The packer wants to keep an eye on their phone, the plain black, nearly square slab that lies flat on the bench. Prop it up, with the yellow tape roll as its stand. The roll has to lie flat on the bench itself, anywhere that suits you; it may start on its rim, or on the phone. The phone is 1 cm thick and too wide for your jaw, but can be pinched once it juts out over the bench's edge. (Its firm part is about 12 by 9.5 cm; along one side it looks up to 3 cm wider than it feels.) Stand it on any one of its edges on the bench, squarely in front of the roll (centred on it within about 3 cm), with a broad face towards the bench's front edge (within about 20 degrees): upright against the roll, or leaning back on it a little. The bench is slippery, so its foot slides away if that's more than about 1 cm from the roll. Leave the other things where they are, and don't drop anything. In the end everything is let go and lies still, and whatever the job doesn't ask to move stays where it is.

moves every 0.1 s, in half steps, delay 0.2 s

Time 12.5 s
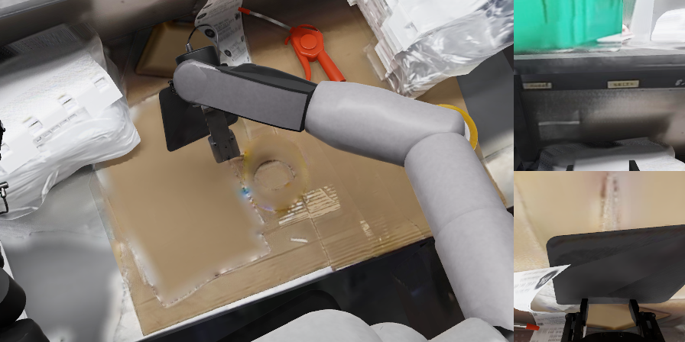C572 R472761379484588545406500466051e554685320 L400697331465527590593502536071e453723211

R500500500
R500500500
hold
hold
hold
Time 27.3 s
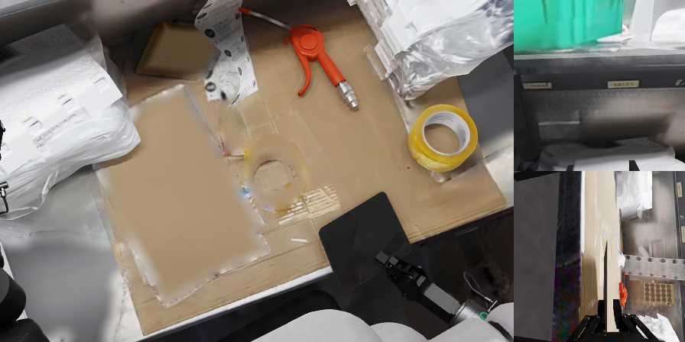C572 R551750297426529561489406532010e633662271 L400697331465527590593502536071e453723211

R498470499459472491491e315428754
R509464512458472488491e326400673
R518458533464478487491e356382598
R516462537469486490491
R514468533468490491491
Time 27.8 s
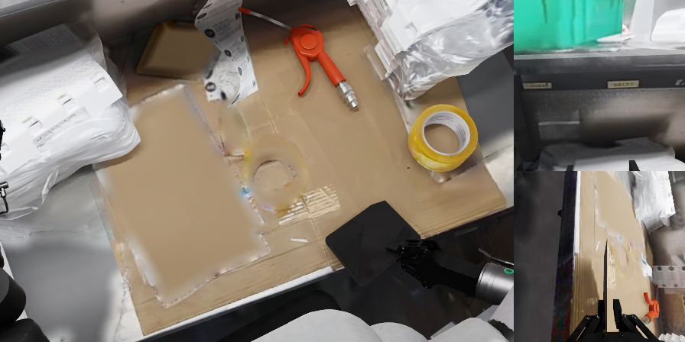C572 R554743299421550536478423560010e611642311 L400697331465527590593502536071e453723211

R516464541470496492491e560368392
R516462553474500490491e581390362
R519464556470502488491e589422344
R520464559468502487491e587456343
R521462562468502487491e575486365
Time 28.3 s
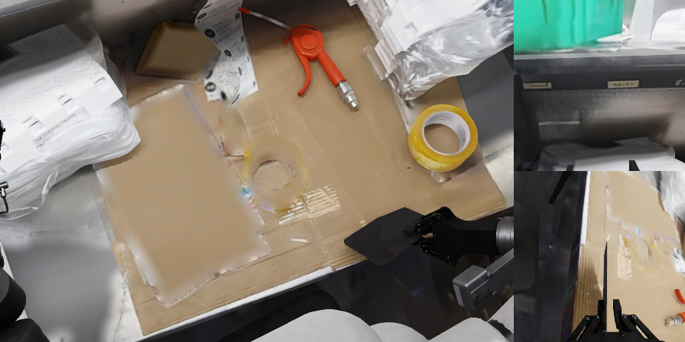C572 R562740305429569511466452581010e614618296 L400697331465527590593502536071e453723211

R525466562470504483491e552500407
R530474560470504479491e525504455
R534484558472504476491
R535494556478502474491
R539508545479502472491
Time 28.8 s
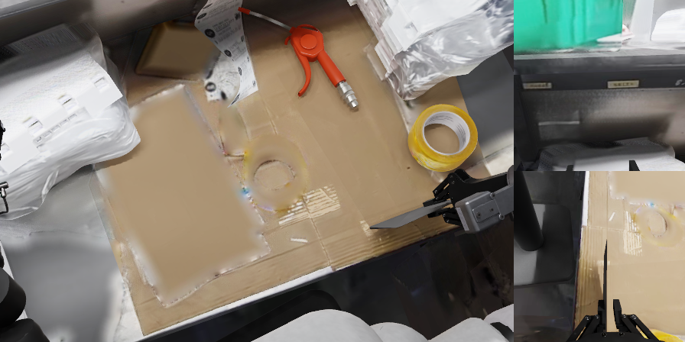C572 R571736317444582492464484592010e623616282 L400697331465527590593502536071e453723211

R544516545479502472491e520544518
R525510525488500484491e528544499
R510506531492500489491
R523508529489500483491
R521510532490500485491
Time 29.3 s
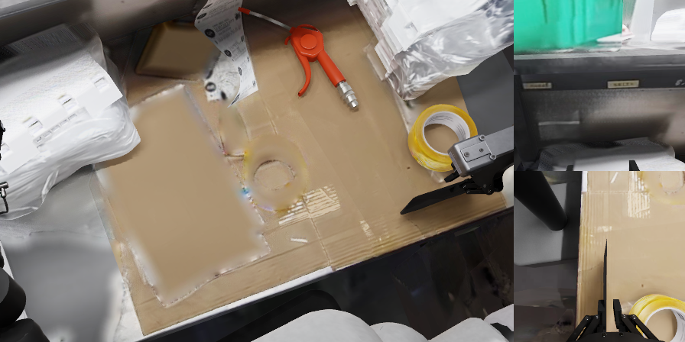C572 R579739323460589480463505593010e625622285 L400697331465527590593502536071e453723211

R514508519494500490491e514538508
R513508514498500492491e513532501
R507506513500500496491
R508506514500500496491
R509506509
